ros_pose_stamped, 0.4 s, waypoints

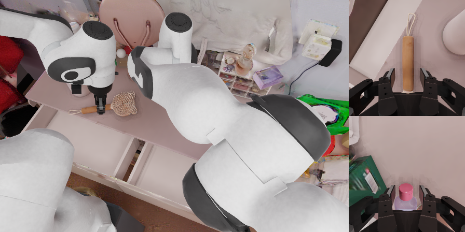R 564 256 201, 21 21 -96, -84 54 -7, 41. L 355 424 213, -12 20 -97, 88 48 0, 43. Camera 10 44 951, 45 14 -88, 30 -95 0
right_pose: {position: {x: 0.5645, y: 0.2559, z: 0.2015}, orientation: {x: -0.480, y: 0.865, z: 0.040, w: 0.142}}
right_gripper: {position: 0.0412}
left_pose: {position: {x: 0.3553, y: 0.4235, z: 0.2134}, orientation: {x: -0.509, y: -0.853, z: -0.059, w: 0.102}}
left_gripper: {position: 0.0432}

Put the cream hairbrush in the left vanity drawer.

right_pose: {position: {x: 0.5678, y: 0.2556, z: 0.2002}, orientation: {x: -0.475, y: 0.867, z: 0.040, w: 0.143}}
right_gripper: {position: 0.0012}
left_pose: {position: {x: 0.3575, y: 0.4244, z: 0.2012}, orientation: {x: -0.508, y: -0.854, z: -0.057, w: 0.098}}
left_gripper: {position: 0.0031}
